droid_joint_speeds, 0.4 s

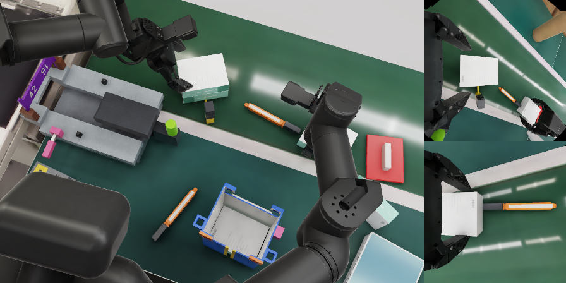R joints -66 -35 81 -52 1 28 66, 566 -337 -2, 0 0 -100, 98 -20 0, 106. L joints 89 156 72 -71 77 39 -16, 590 40 97, 25 -43 -87, -86 -50 0, 108. Camera 51 -217 1200, 32 11 -94, 34 -94 0

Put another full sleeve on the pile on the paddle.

[0.00, 0.00, 0.00, 0.01, 0.00, -0.01, 0.00, 0.13, 0.00, 0.00, 0.00, 0.00, 0.00, 0.00, 0.00, 0.00]
